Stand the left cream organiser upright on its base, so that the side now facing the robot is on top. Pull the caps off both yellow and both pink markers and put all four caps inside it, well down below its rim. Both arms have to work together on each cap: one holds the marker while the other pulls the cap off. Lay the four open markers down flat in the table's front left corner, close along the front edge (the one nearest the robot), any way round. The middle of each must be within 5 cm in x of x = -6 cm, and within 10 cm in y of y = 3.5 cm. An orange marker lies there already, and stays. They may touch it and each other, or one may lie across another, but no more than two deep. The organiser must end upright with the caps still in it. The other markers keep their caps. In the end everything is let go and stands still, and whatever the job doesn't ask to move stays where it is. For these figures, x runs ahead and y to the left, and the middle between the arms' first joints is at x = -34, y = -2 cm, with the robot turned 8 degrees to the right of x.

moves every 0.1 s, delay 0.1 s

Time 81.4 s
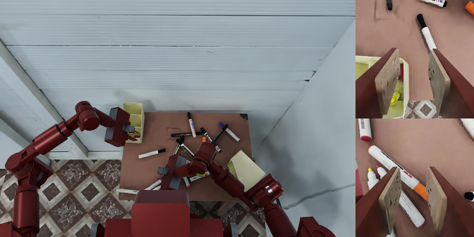C564 R485803328452587513527500596020e575778296 L457788366554584498491504401024e366738320

R512500506499502498500 L502499496499501496500
R512500506500502498500e501502497 L502498496499501496500
R512500506500503499500e500503495 L502498496499501496500
R511500505499503499500 L503498496500501496500
R511500505499502498504 L503498496499501496500
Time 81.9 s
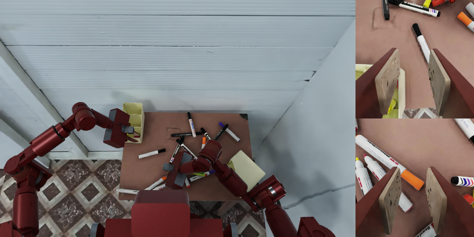C564 R491803331455588514531501595020e577779296 L458787364560580496489503401024e364741318

R512500506 L502498496499501496500
R512500506500502499500 L502498496499501496500
R512500506500503498500 L502499496499501497500
R512500505 L503498496499501496500
R512500506499502498500e500502497 L503498496499501496500
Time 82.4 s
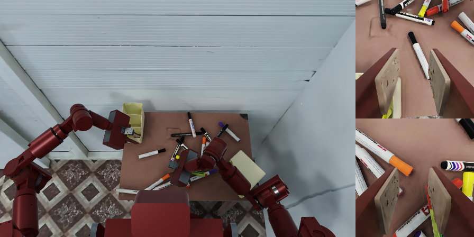C564 R497803334459590515535500594023e579779297 L460786362566575493487502401024e363743316

R511501506499502498500e499502497 L503498496499501496500
R510500505499502499500 L503498496499501496500
R511500505499502499500 L502498496499500497500
R512500506500502499500 L502498496499501496500
R512500506500502498500 L502498496499501496500
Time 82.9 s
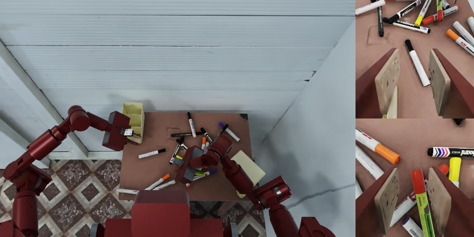C564 R503804337462591515538501592023e581779297 L461785360571570491486501401024e362745315

R512500506 L503498496499501496500
R512500506499502499500 L503498496500501496500
R512500505499503498500e500501498 L502498496499501496500
R507500503e497502497 L501499498
R505500502 L502499498499500498505
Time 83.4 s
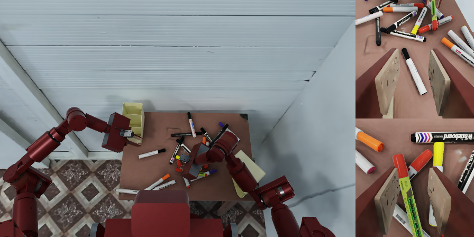C564 R509803340465592516542500591023e583778298 L462783358575565489485501401024e361748313

R508500504499501499500 L502499497500501498505
R507500504 L501499497500501498500
R507500503 L502499498499500498500e502507497
R507500503500501499500 L502499498499500497500e502507497
R507500503 L502499497
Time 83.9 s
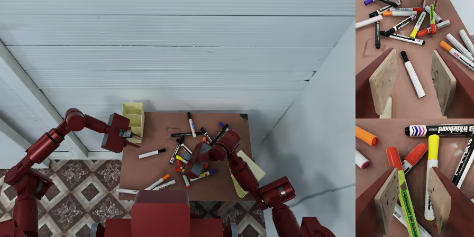C564 R512803341466593515543501590023e584778297 L463783357578561488484500401028e361749312

R505500502e498502497 L501499498500501499500
R504501502500501500500e497502496 L501499498500501498500
R504500502499502499500 L501499498
R505500502 L501500499500500499500
R504500502 L501499499500501499500
